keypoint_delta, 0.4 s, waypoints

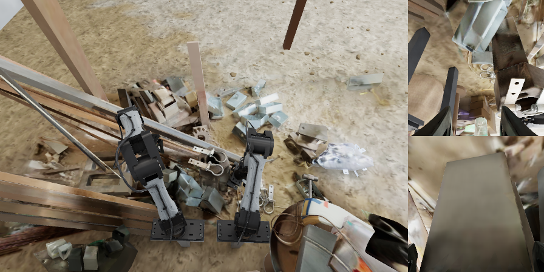R 119 1158 488, -43 88 21, -39 3 -92, 95. L -216 846 460, 35 92 -15, 39 0 92, 40. Camera 1298, -2 83 55, 100 2 0

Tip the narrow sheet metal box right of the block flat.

R516501506480503490511500470 L500500500502500504499500496
